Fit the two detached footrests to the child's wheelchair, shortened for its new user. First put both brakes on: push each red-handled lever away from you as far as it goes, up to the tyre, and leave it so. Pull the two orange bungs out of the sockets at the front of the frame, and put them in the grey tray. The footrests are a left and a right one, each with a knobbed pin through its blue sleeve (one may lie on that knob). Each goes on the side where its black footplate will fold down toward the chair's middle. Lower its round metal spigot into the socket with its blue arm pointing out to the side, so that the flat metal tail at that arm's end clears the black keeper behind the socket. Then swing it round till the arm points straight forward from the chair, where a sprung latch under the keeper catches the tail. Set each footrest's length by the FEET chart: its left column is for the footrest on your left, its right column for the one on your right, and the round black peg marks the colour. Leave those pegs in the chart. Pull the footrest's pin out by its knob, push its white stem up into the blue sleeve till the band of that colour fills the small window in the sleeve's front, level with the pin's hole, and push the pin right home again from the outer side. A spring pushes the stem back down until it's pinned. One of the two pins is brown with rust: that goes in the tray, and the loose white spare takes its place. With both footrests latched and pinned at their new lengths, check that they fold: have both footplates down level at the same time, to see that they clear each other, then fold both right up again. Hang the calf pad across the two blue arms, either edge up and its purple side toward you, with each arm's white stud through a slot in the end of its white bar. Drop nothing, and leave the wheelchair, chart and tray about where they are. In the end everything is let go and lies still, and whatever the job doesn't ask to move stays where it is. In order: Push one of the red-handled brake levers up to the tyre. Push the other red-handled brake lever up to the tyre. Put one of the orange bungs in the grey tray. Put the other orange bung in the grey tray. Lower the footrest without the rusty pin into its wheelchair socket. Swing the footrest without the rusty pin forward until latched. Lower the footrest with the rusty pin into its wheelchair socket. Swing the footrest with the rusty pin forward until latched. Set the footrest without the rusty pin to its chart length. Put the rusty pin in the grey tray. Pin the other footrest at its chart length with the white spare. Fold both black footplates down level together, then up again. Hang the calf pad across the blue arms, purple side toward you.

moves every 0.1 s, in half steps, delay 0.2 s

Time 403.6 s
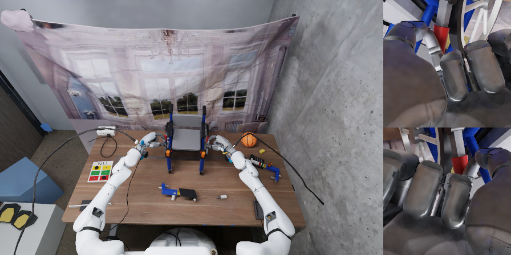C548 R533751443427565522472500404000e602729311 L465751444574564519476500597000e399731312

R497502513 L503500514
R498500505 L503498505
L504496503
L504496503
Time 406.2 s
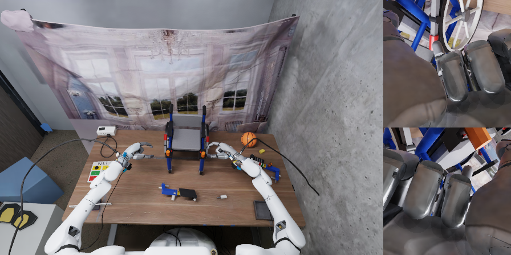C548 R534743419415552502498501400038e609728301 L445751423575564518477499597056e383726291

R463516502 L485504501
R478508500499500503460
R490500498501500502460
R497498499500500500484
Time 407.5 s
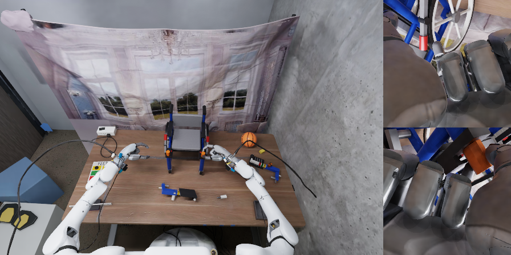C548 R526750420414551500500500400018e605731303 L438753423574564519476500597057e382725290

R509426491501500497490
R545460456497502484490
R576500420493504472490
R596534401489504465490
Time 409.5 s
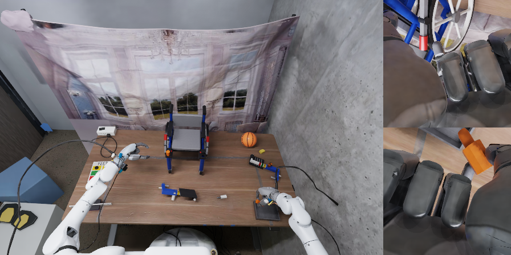C548 R610787360498598480473480406018e623709250 L438753423574564519476500597057e382725290

R520576481495502494490e496516511
R504560494
R503550496
R504528498498500501519
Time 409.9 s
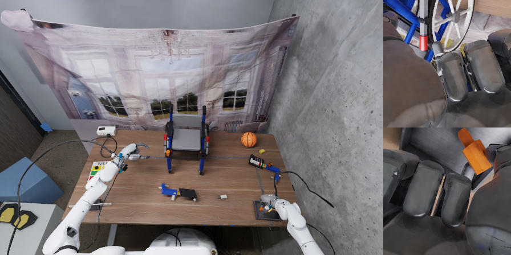C548 R617802356507597476470479407018e623710251 L438753423574564519476500597057e382725290

R503512496498500501519
R503502501500500500514
hold
hold
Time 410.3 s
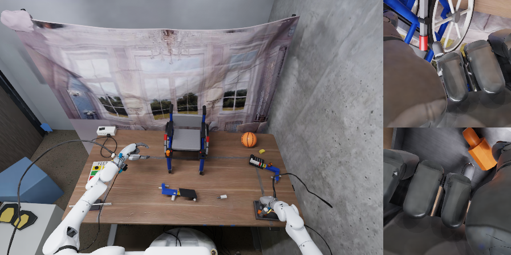C548 R618806356506597475470478407031e623711253 L438753423574564519476500597057e382725290

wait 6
R500480500
R501460502
R487430509504502503500
R472412511504502504500
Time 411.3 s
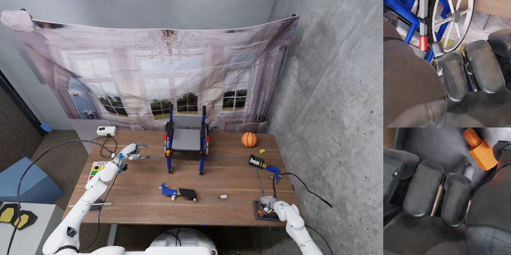C548 R618805356506596474470477407032e622711252 L438753423574564519476500597057e382725290

R431410523510506515500
R395416532513510522500
R374422533513510527500
R370422535514510529500
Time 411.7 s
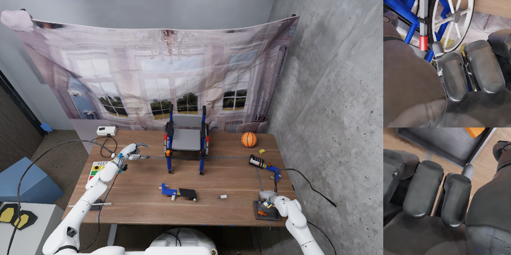C548 R609790359498598478468479408032e622711249 L438753423574564519476500597057e382725290

R371426537514508529500
R367430539513506527500
R366432546515502526505
R365434547515500526505e495532554
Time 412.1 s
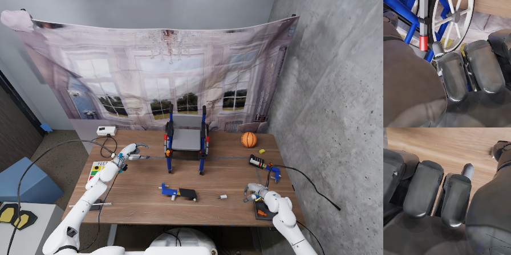C548 R584775366478597488464480409032e621715251 L438753423574564519476500597057e382725290

R366440550513498527500e494532565
R364442554513496527500
R366444559514494524500
R367448561513492522500
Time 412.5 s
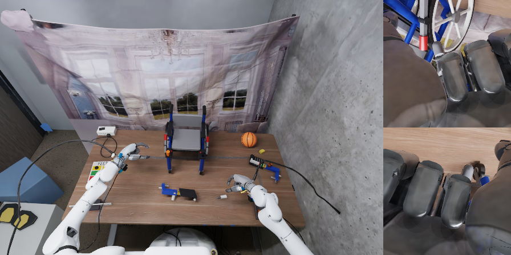C548 R561765374462592496466482408035e621719260 L438753423574564519476500597057e382725290

R367452565513488522500
R366454568513486522500
R368460572512486521500
R366462573512484519500
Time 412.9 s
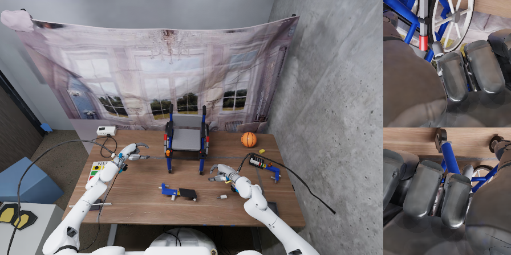C548 R533754388445584502474486404035e617725280 L438753423574564519476500597057e382725290

R366466577512482514505
R367468579511482513505
R368474581512482512500
R371478582512480510500
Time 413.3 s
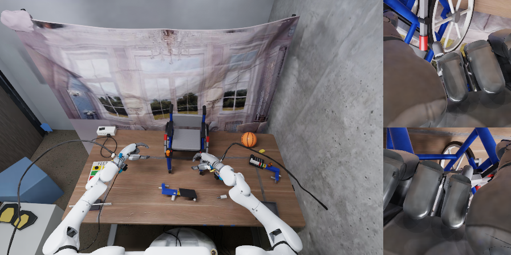C548 R508748403436577502486491401038e605733300 L438753423574564519476500597057e382725290

R384486573509482509500e422494585
R398490564508486507500
R425510537505492502500
R443526515
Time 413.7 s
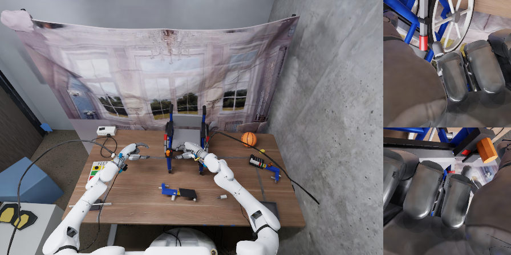C548 R484744418430572500498499400039e590735317 L438753423574564519476500597057e382725290

R459534502
R466530499
R481518498499498503460
R492506497499498503460
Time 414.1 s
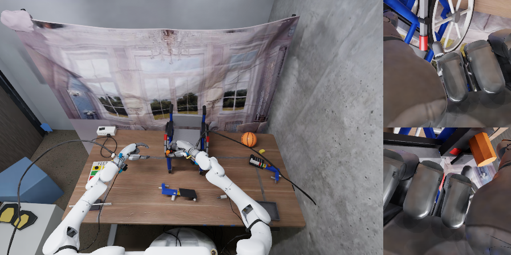C548 R474749422430572500501501400039e582735323 L438753423574564519476500597057e382725290

R497502499498500501484
R500502500500500500484
R500502500500500500484
hold
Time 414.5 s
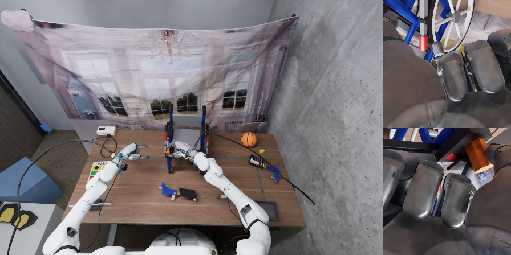C548 R472750421430571499502501400019e581736323 L438753423574564519476500597057e382725290

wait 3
R500484500
R500468500
R501440497
R504418496
R548442472500504496490
R591476449500508491490
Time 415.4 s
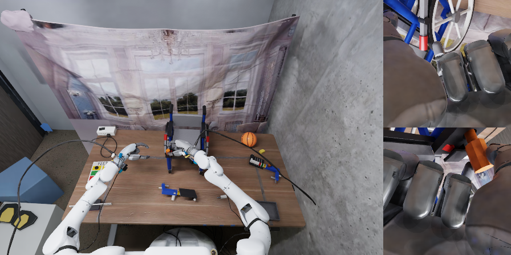C548 R473746421430571499501499400019e581735324 L438753423574564519476500597057e382725290

R615508430496508488490
R618518422496506487490
R621518425497508486490
R621520425497508486490
